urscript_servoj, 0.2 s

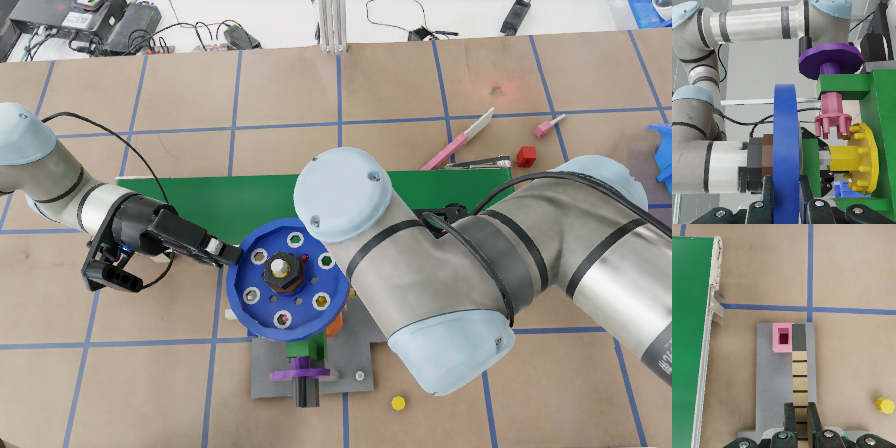R joints 120 -91 110 -102 -105 117, 341 -103 217, 1 -29 -96, -100 -5 1, 10. L joints -74 -109 -105 -153 40 -80, 364 124 299, -40 -91 10, 1 -11 -99, 19. Camera 179 -22 807, 41 3 -91, -2 -100 -5
servoj([2.0960, -1.5888, 1.9232, -1.7782, -1.8386, 2.0503]) # right
rq_move(225) # right
servoj([-1.2919, -1.9043, -1.8371, -2.6782, 0.6990, -1.3997]) # left
rq_move(200) # left

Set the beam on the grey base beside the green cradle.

servoj([2.0971, -1.5867, 1.9298, -1.7881, -1.8405, 2.0497]) # right
rq_move(255) # right
rq_move(254) # left
